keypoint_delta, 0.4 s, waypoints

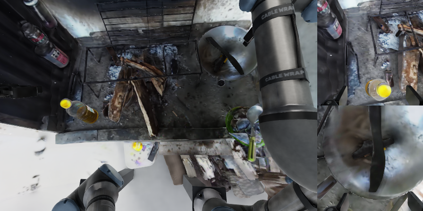R 398 545 469, 0 100 0, 83 0 56, 88. L -417 403 186, 4 88 47, 100 0 -10, 88. Camera 813, -3 95 30, 100 3 0

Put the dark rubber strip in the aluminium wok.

R502497496503499504495499499 L500500500
